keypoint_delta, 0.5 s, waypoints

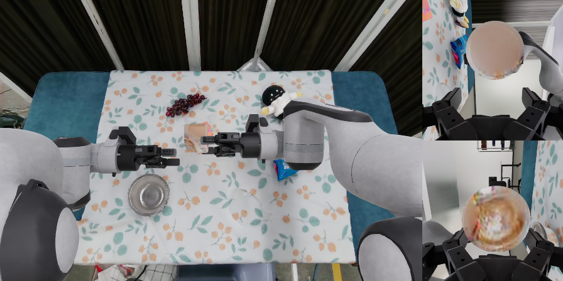R -18 684 244, -100 -1 -2, -1 100 0, 79. L -97 686 209, 100 1 1, 1 -100 0, 85. Camera 865, 0 93 36, 100 0 0

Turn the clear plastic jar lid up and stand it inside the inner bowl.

R500500500500540500500460500 L541495509500494501502503499
